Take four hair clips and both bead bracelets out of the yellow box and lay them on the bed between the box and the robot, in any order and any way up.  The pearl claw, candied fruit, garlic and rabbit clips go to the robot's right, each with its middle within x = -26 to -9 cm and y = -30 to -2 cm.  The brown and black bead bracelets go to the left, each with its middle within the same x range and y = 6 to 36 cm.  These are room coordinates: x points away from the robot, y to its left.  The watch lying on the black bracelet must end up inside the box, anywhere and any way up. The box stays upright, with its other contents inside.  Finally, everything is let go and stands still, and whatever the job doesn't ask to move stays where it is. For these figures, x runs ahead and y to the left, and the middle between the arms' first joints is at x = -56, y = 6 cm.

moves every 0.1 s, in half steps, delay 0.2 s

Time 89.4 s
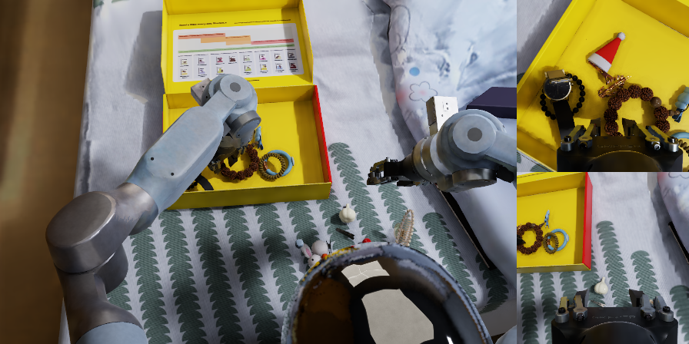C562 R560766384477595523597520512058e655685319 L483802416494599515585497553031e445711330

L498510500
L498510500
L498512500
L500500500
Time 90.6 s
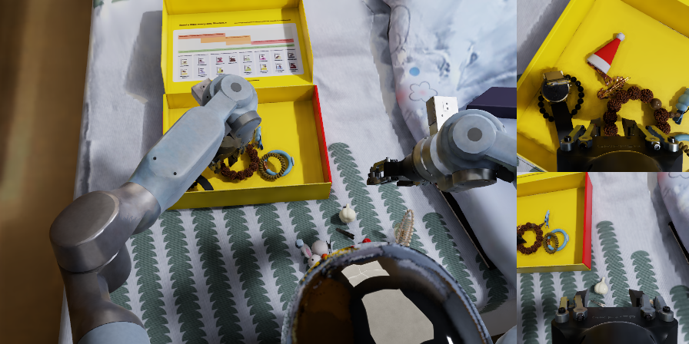C562 R560766384477595523597520512058e655685319 L483803416494599515585497553030e446712330

L498500500500500500488
L500500500500500500488
L500500500500500500489
L500500500500500500494
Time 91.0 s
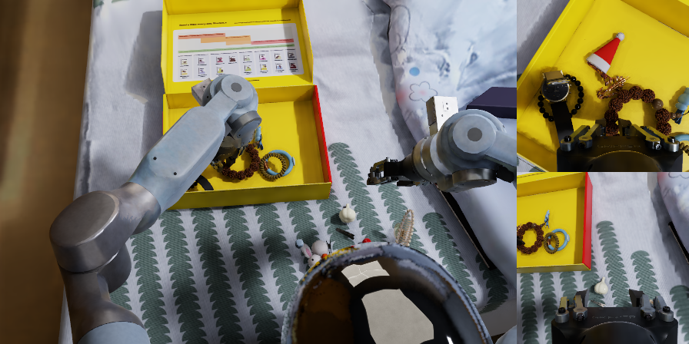C562 R560766384477595523597520512058e655685319 L483803416494599515585497553019e446712330

L500500500500500500494
L500464498500500500494
L503430495500500500504
L506408501
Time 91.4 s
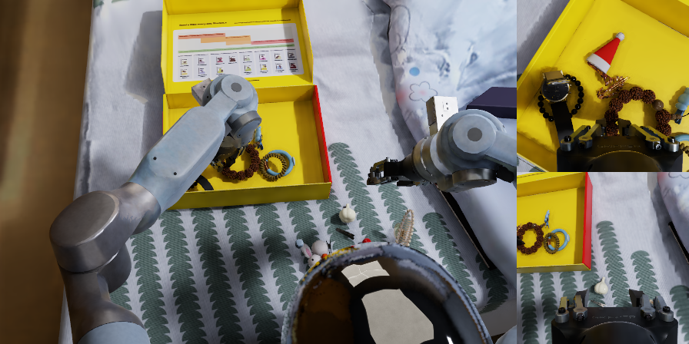C562 R560766384477595523597520512058e655685319 L483803416494599514585498553018e446711330

L506408499
L504444501
L503478505
hold
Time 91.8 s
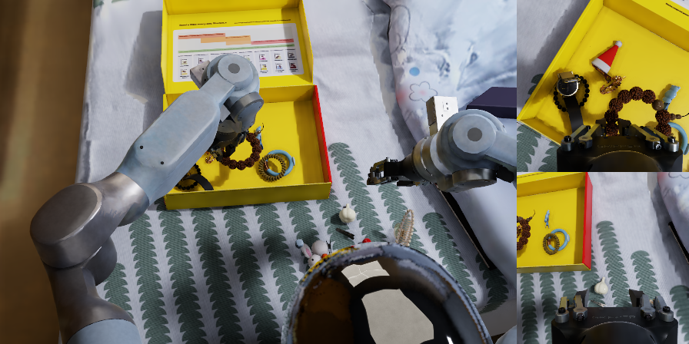C562 R560766384477595523597520512058e655685319 L484787415494599514585498553018e442706330

hold
L495486476
L491472453500502500500
L492470439502506498500
L495476434502506498500
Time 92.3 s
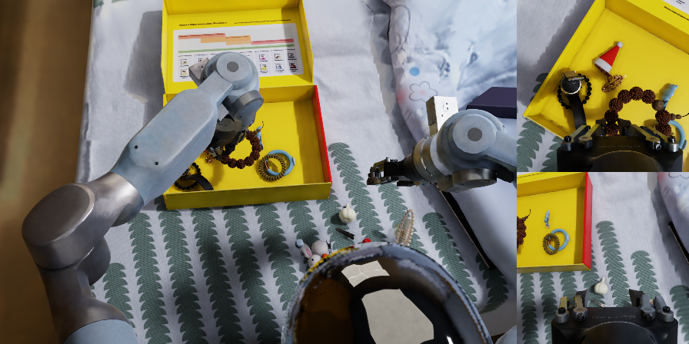C562 R560766384477595523597520512058e655685319 L483784412493599515585498553018e439705329

L496482432500506498500
L496488430500508498500e447482469
L493492427500508498500e445478468
L488494428502508502500
